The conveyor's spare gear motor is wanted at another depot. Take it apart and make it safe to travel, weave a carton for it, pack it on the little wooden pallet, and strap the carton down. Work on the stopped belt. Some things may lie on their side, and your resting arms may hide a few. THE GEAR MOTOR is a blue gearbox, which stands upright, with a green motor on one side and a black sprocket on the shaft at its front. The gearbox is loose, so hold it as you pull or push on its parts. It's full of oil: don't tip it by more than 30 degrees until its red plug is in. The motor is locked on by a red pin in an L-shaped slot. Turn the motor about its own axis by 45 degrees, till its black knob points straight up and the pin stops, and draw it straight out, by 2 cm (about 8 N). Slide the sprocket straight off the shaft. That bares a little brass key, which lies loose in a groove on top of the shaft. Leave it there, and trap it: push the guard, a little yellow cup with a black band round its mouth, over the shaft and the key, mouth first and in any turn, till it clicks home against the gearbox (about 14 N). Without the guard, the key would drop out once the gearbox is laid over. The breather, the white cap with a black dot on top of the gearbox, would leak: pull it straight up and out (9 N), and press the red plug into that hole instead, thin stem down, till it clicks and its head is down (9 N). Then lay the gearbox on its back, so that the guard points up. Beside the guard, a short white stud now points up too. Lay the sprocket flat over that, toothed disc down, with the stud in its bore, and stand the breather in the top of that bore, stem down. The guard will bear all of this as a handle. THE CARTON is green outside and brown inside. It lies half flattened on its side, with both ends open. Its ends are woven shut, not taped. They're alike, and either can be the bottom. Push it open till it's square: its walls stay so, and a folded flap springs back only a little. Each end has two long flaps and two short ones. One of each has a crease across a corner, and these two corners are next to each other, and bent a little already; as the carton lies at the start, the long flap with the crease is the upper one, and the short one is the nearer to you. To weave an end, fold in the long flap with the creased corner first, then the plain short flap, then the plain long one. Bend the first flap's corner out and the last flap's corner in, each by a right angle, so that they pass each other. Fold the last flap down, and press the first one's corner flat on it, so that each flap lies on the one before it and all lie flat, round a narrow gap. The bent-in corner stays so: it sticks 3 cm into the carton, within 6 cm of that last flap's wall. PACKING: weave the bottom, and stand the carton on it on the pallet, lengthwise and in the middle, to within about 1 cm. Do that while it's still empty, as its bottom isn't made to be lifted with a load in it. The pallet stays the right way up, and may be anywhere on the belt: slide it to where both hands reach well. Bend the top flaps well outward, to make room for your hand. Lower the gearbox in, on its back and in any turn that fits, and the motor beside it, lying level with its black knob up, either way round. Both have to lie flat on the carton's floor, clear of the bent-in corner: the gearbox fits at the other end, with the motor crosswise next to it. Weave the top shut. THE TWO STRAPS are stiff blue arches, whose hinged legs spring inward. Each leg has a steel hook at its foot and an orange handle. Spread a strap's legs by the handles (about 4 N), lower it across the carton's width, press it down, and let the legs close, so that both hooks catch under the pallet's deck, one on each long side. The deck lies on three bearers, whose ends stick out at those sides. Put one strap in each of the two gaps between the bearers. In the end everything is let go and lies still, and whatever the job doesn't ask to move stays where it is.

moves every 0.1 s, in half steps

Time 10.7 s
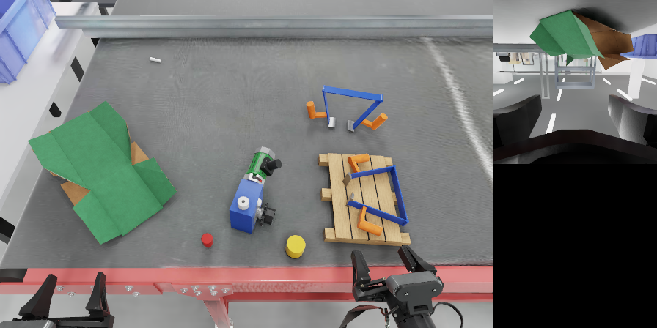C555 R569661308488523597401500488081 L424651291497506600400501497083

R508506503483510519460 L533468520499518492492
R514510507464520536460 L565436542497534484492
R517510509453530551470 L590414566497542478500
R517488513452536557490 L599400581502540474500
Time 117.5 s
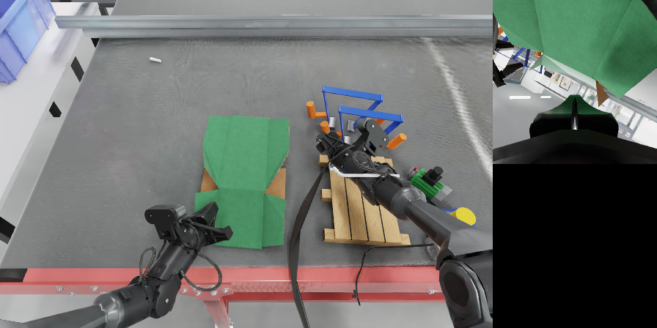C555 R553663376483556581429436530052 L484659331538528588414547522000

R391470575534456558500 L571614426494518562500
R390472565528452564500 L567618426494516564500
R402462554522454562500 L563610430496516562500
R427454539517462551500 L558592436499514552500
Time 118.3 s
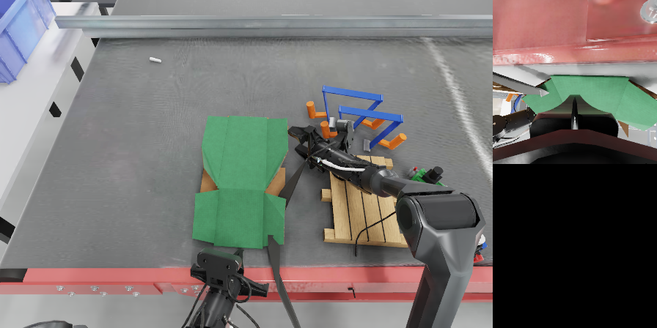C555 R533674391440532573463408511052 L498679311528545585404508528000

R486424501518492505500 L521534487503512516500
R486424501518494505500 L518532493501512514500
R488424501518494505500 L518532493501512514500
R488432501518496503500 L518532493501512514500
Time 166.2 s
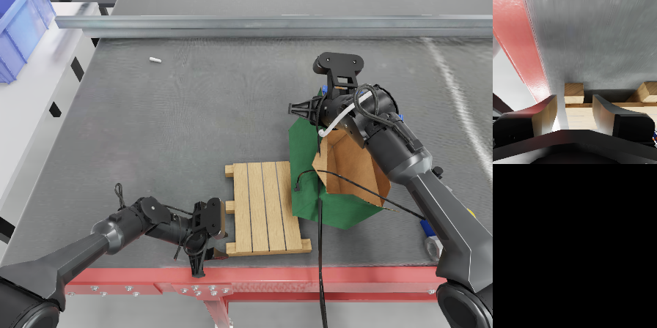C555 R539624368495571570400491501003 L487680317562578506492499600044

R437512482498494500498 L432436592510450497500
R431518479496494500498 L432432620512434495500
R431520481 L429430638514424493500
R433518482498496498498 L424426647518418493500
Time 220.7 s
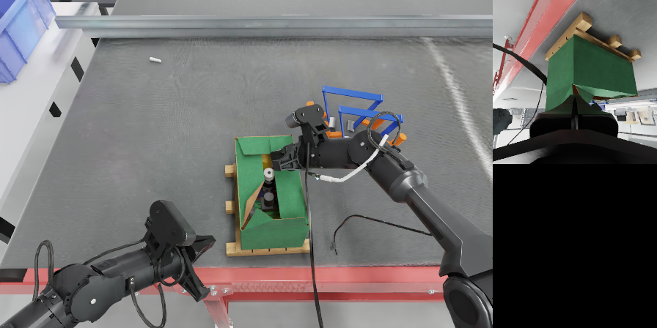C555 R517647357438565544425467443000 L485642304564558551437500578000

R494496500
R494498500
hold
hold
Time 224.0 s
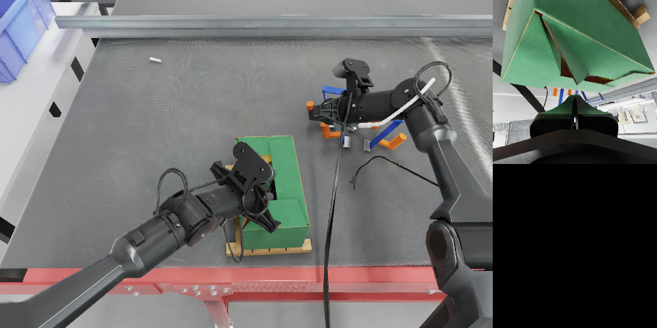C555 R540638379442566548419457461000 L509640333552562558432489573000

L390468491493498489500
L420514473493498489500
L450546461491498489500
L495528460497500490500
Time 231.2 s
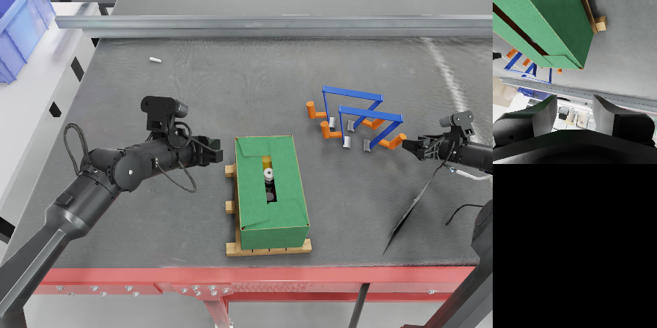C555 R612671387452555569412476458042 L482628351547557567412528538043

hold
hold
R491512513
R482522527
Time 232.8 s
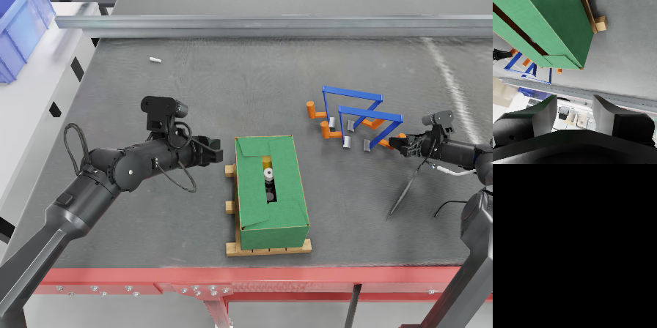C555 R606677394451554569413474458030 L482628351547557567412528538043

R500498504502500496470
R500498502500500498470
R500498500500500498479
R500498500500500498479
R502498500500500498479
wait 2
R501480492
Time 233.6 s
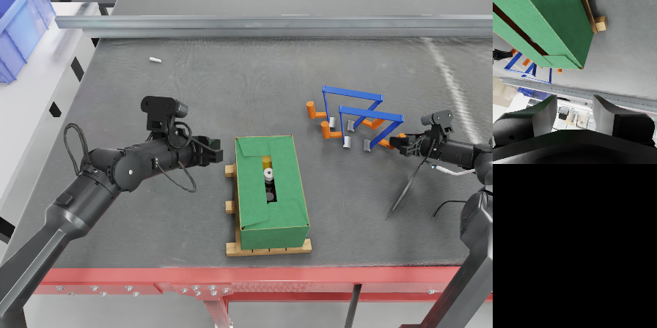C555 R606677394451554569413475458022 L482628351547557567412528538043

R501460484
R493436478
R488416475504498502490
R470396474508496503490
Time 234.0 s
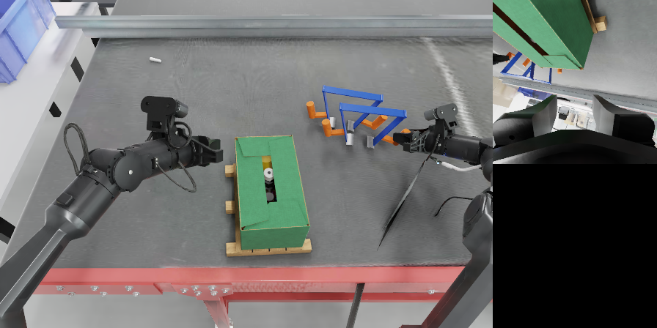C555 R606669393453555569412480457022 L482628351547557567412528538043

R454384475510492501490
R436382472510490501490
R424384471510488503490
R410394468508486503490
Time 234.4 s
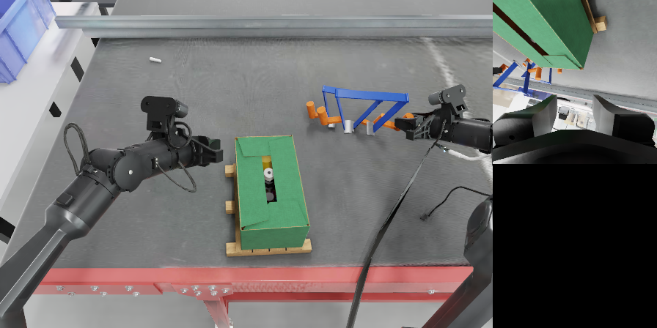C555 R599652390452552571413486452022 L482628351547557567412528538043

R408402466508486505490
R404412462506488504490
R402420460504488506490
R399432455500490506490
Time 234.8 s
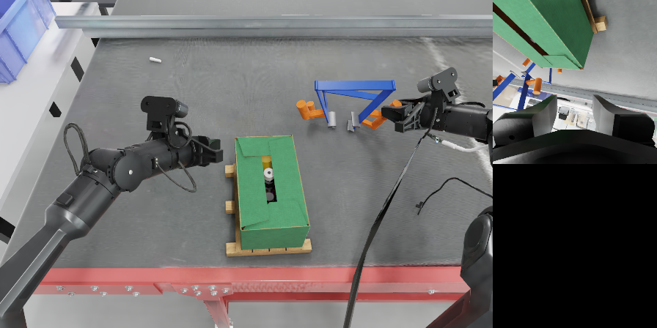C555 R581635383447549569418491443022 L482628351547557567412528538043

R395442453497490508490
R389460451493490510490
R389474453491492511490
R387498453485494511490
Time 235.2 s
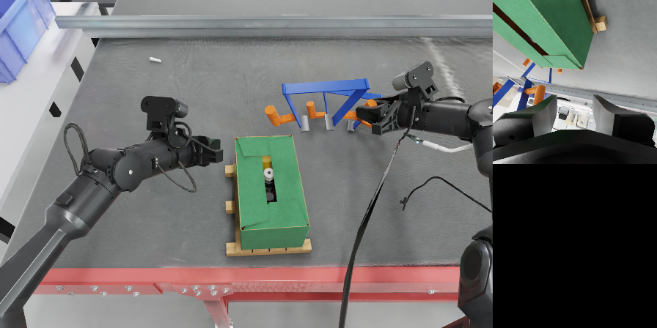C555 R561626373439550562424489435022 L482628351547557567412528538043

R387516453481494513490
R398542463477498511490
R410562474475502510490
R433560490479506509490
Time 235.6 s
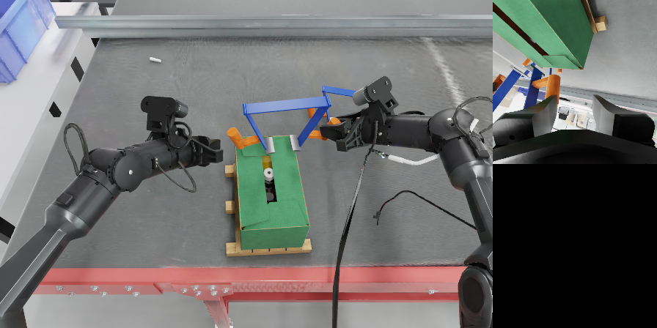C555 R542632364434554552430479432022 L482628351547557567412528538043

R448548499488508505490
R468528504494508504490
R480516507498510504490
R493510512498510504490
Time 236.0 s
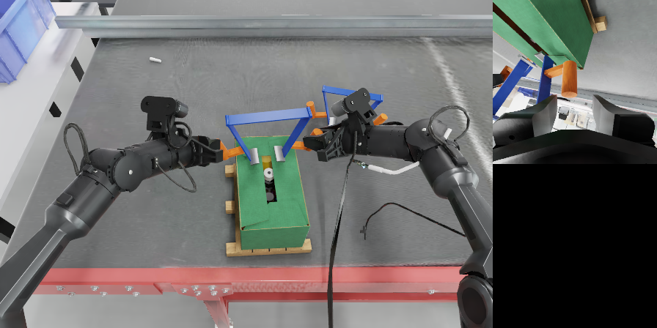C555 R535636361433555550430477432022 L482628351547557567412528538043

R501508516498510504490
R505508518496510504490
R505508518496508504490
R507508518496508504490
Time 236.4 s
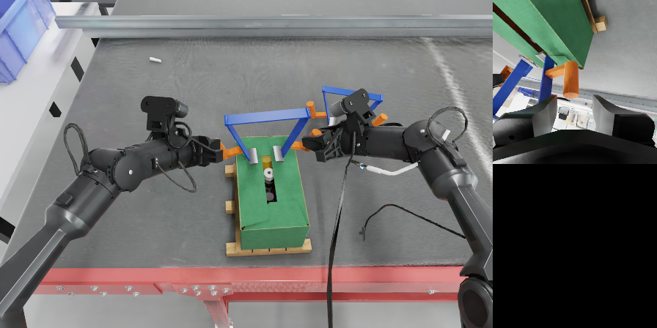C555 R535636361434555551430477433022 L482628351547557567412528538043

R507508518498508504490
R505508516498508504490
R503508514498506502490
R501508508
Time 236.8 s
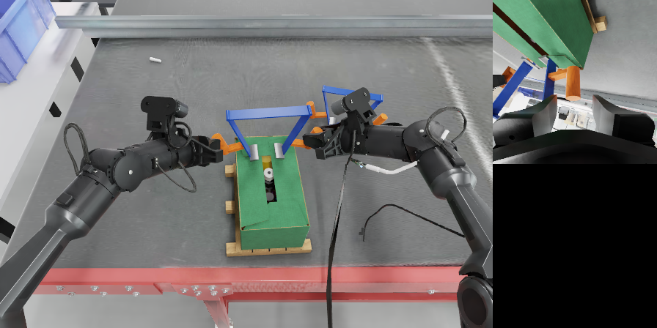C555 R536636363435554553428477435022 L482628351547557567412528538043

R500506504
hold
hold
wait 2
L506506504504504500500
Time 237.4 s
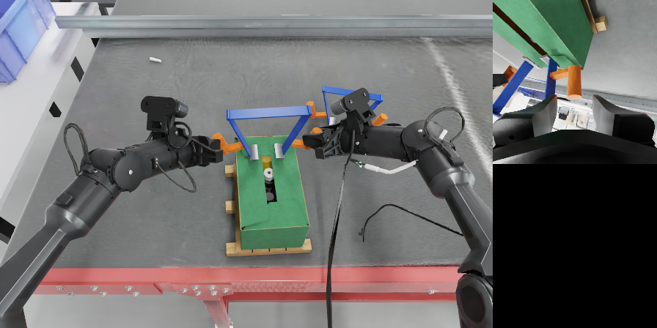C555 R536637363435555553427476436022 L482628351548557567412528538043

L509514509506510498500
L515520515508512499500
L515524519508512499500
L520526525508514501500
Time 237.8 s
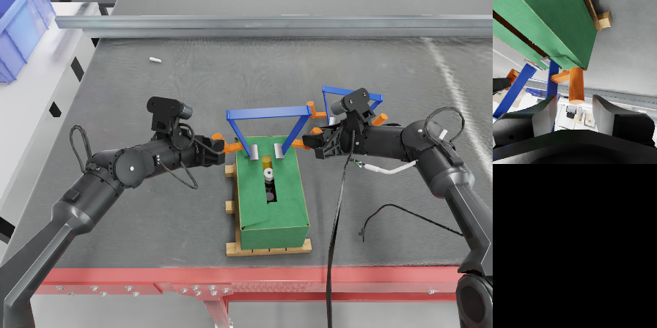C555 R536637363435555553427476436022 L484631353552555565415527546043

L524528530508514501500
L522522528506512500500
L517510523506508498500
L511498515504504496495
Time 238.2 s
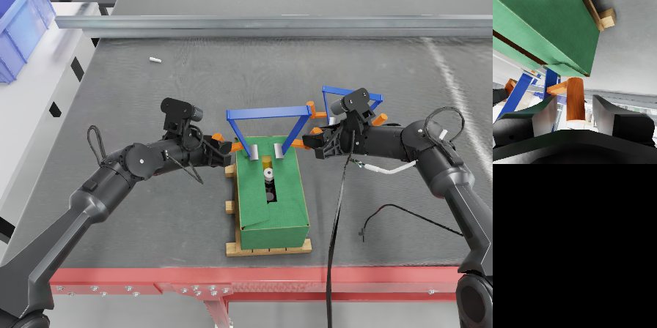C555 R536637363435555553427476436022 L487637357556554563418525552043

L505492508504502496495
L504490502502502496487
L502490500502500496489
L502490498502500496494
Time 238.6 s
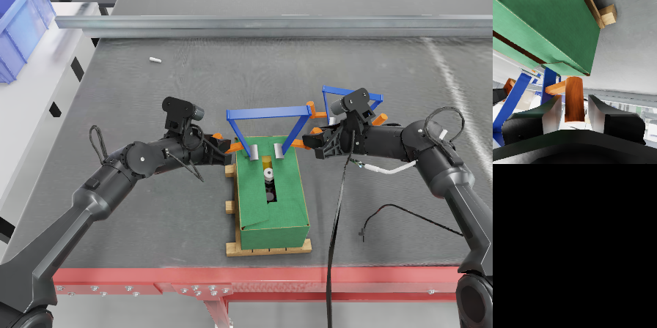C555 R536637363435555553427476436022 L488637358557553563419525553032

L502490498
L502492496
L500494496
L500494498500500498468
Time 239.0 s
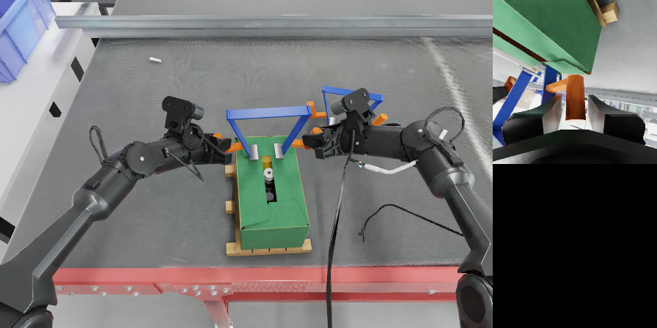C555 R536637363435555553427476436022 L488636359557552563419525553027

L500496498500500500468
L500496498500500500479
L498496498500500500479
L498496498500500500479
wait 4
R514494503501502486490 L490490499499500514490
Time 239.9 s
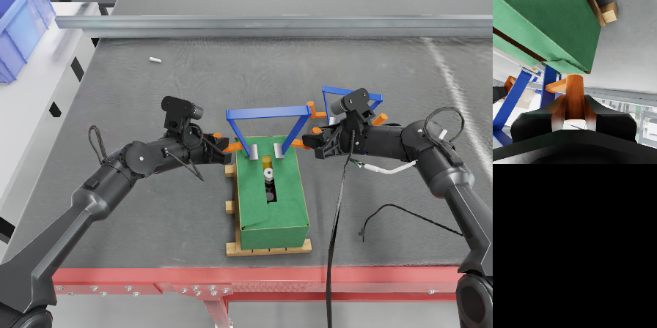C555 R536636363435555553427476436022 L488636359557553563419525553022

R526490506502504472490 L478484501498500528490
R538486508505506458490 L468480502497498542490
R546486509505506448490 L464482502497498550490
R551482509506508442490 L464488502496498556490
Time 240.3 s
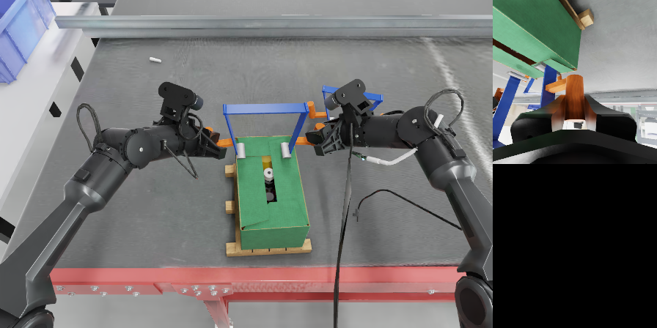C555 R538634364447566553425492435022 L482631358544564563415508552022

R555478510506510442490 L464492504496500560490
R553480510506510444490 L466496504496500558490
R550484509505508448490 L468496504494500554490
R539504513505508460490 L478512507498500538490
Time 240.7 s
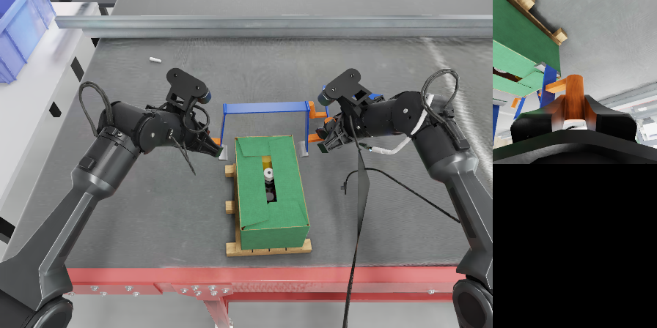C555 R544630363466576555424512436022 L477628358525576560416486553022

R533522516506506472490 L486530507498498526490
R527548518505506482490 L493556510499498516490
R523568520505504486490 L497576514501500510490
R523582522507504488490 L501588516504500506490
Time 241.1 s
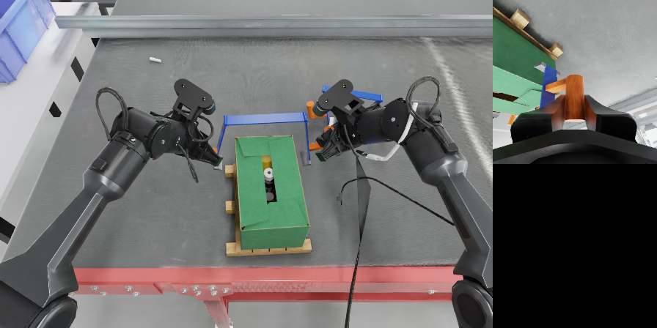C555 R544636363470579553425515436022 L476634357520579558418482554022

R521584523511504489490 L503588516506500504490
R519586523511504489490 L503582514508498503490
R517584521511502491490 L501580512508498503490
R517582521511502493490 L501576512508498503490
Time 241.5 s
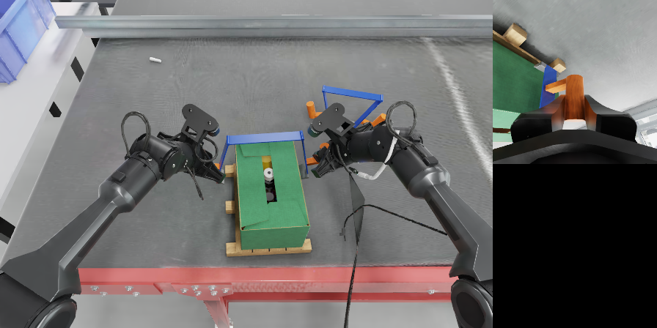C555 R545652363472580553425517436022 L476652358519580558418481554022

R515582519511502493490 L501574512506500500490
R515572519508502495490 L505566512506500498490
R515564517506502496490 L507562512506502498490
R515550515506502496490 L507550511506502498490
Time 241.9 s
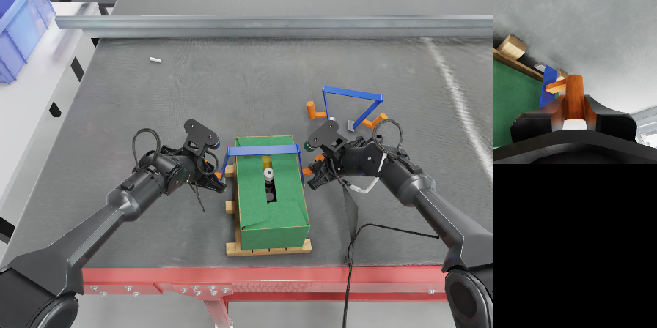C555 R545663363471579554425516436022 L476662358520579558417482553022

R515540513506502498490 L507542511506502496490
R515532511506504498490 L507532511506502496490
R515528511504504498490 L509528511504502496490
R514526507504502500490 L509524511504502494490
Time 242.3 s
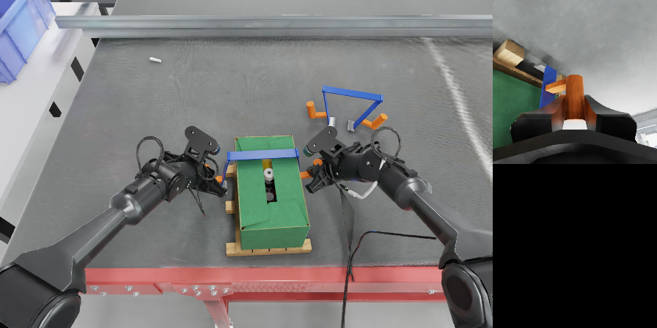C555 R544667364469578555425515436022 L476666358521578559417483552022

R512526505502502502490 L511520509505502490490
R508526503501502508490 L514520507503502484490
R504528500499500512490 L518520507501502480490
R498530498497500516490 L518522507501502478490
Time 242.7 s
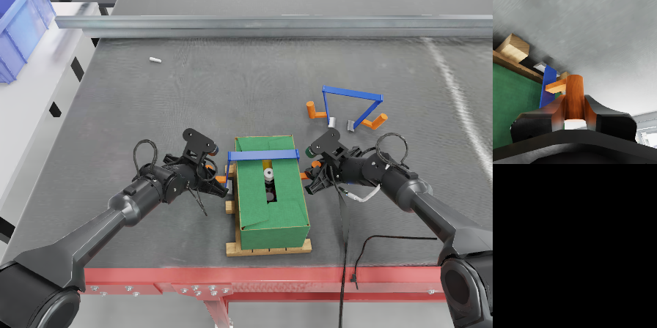C555 R543669364463575555423508436022 L478667359528575560416490553022

R496528496497500518490 L518526505501502478490
R494526494497498516490 L514528503501502480490
R492524493497498516490 L514528499501500482490
R496520494495498508490 L508522499501500490490
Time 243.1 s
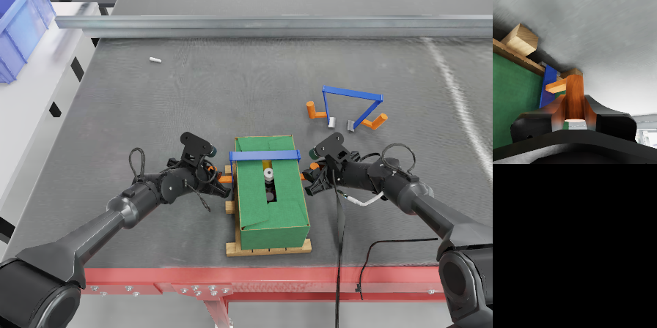C555 R542671364455570555423500437022 L481669359539569561415501553022

R496514494496498506490 L504520496
R498508494494498502490 L500514496
R500504494 L500510496
R500506494494500500519 L500510496498500504523
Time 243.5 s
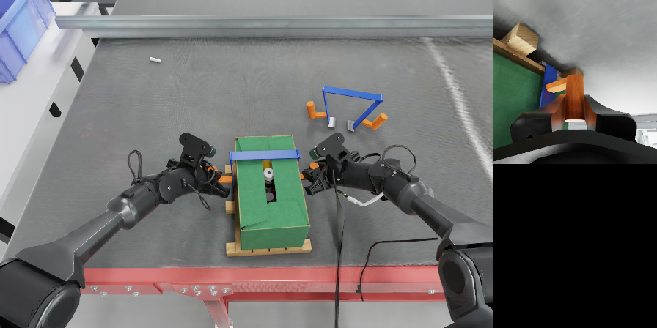C555 R542671364455569556422500437023 L481669360539569561415502553024

R500506494494500500519 L500510496498500504523
R501506492494498500515 L500510496498502502518
R501508492496494496500 L502508496
R501510490498492494500 L504508496
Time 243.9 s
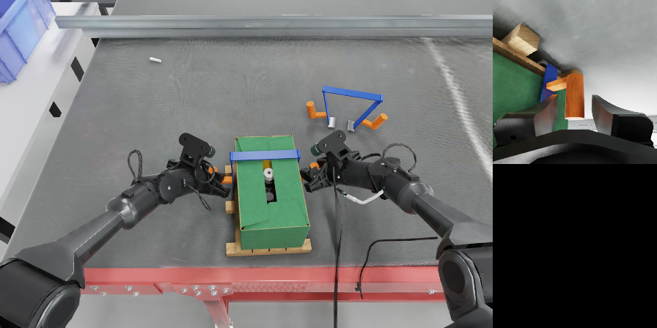C555 R542670365454569556420496440040 L481670359539569561415502552042

R501512488498492494500 L502508498
R501512490498492496500 L500508498
R499510490498494496500 L500508498
R501508492498496498500 L500508498
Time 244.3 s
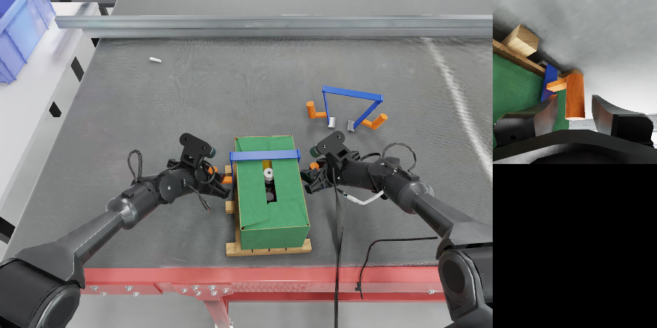C555 R542671364454570555422498438040 L481670359539569561415501553042

R500508494 L500506498
R500506496 L500506498
R500504498 L500506498
L500506498
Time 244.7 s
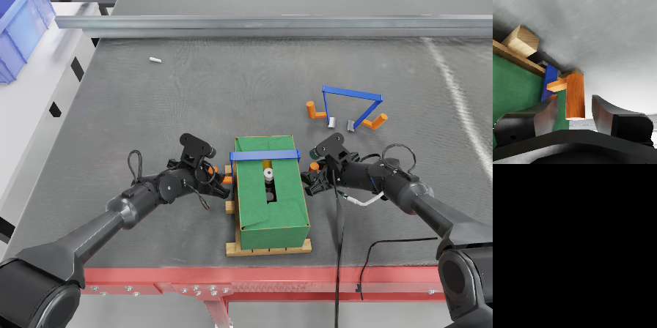C555 R542672363454570554422498437040 L481670359539569561416501553042

L500504500
hold
hold
hold
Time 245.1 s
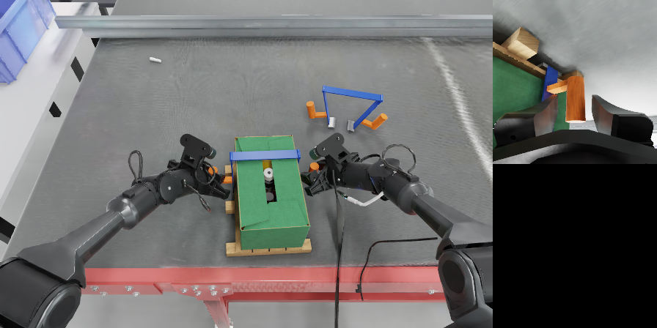C555 R542672363454570554422498437040 L481670359539569560416501553042

hold
R515482485 L489486483
R528466472 L480472467
R546460465500502502500 L477454452500498498500
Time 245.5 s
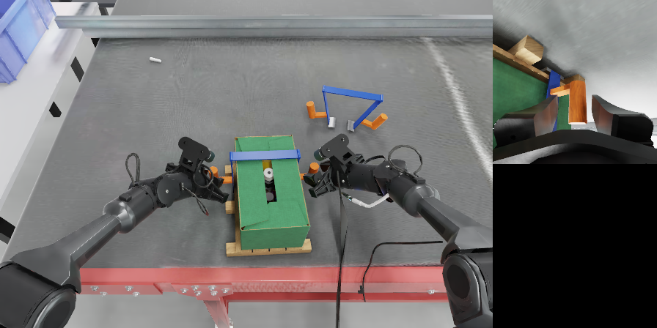C555 R545670361454571554422497438040 L480670355539570559416502554042

R554458467 L479434449502496494500
R575476489501504508500 L490422441501492490500
R588492510501506512500 L500418436499490484500
R596498534503508516500 L511412429499488480500
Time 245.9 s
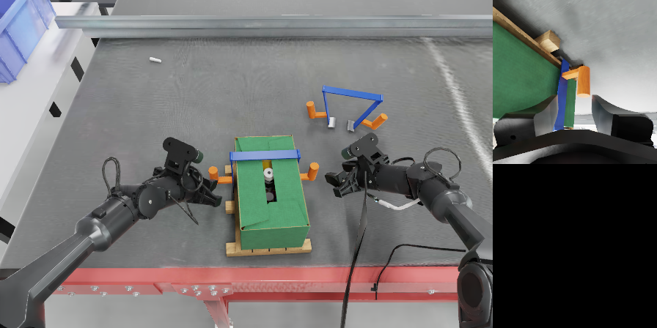C555 R558667360454569556420494441040 L478657346541568561413508549042

R593500552505508518500 L517410423499488478500
R590496566505508518500 L517410423499488478500
R585492572507508518500 L515410425499488478500
R579488577507506518500 L515412427499488478500
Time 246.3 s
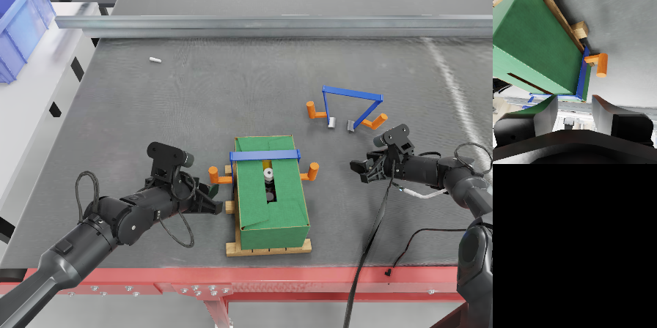C555 R575669371453564560416488447040 L481641333545562564412520543042

R575484579507506518500 L515412427499488478500
R571480585507506518500 L512432445501490484500
R568478587507506518500 L508450464503492490500
R566474589505506518500 L505472488504496496500
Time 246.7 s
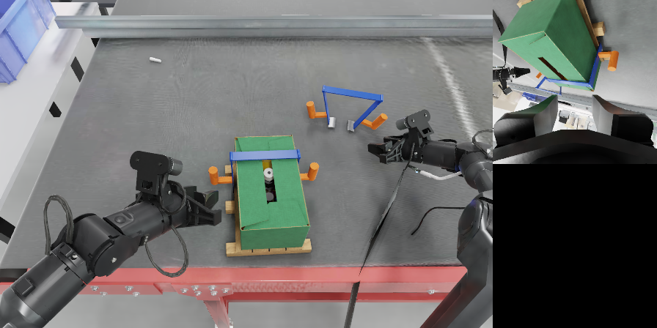C555 R590670386452559565415484450040 L482630322547559565412530537042

R566472591505506516500 L506484502
R558468588505506514500 L505492510
R554464588505506514500 L507494511
R536462566503504512500 L505494512506500502500
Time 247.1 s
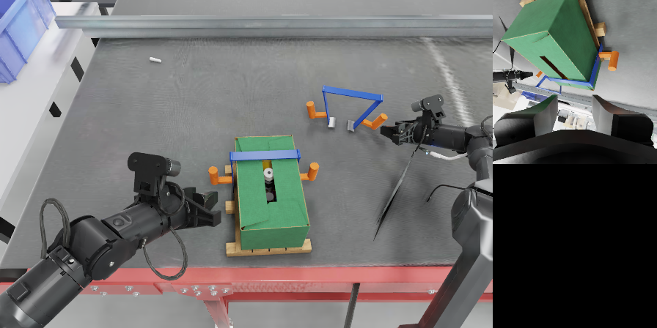C555 R600671400451556567414480454040 L482630322547559566412530536042

R521460545503502510500 L505492512506500502500
R505458520504500506500 L505494510
R497452508506500502500 L505498508
R494450504508500503500 L506504506
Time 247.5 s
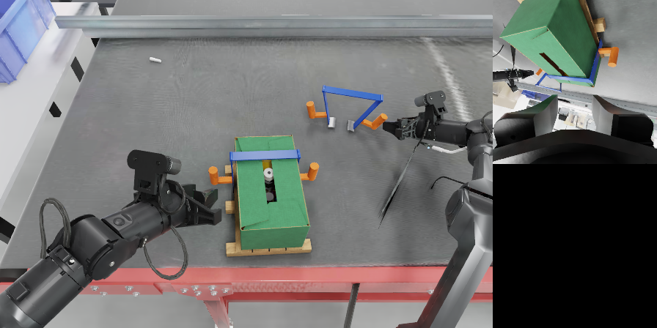C555 R604674405450556566414476455040 L483628323547558567412529537042

R494448504508500503500 L504504506
R494448504508500503500 L504500504
R494448504508500503500
R494454502508502501500
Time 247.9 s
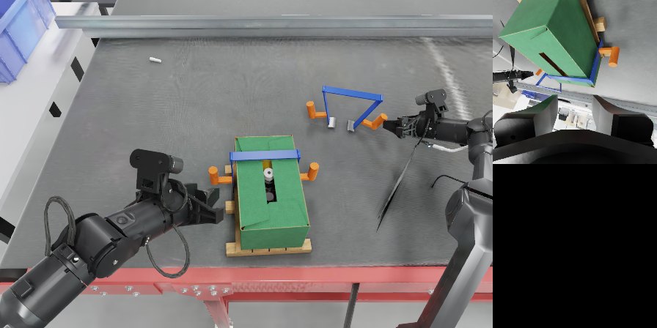C555 R604672405449555566414475455040 L483629323547558567412528537042

R496462502508502501500
R498472502
R498490502
hold
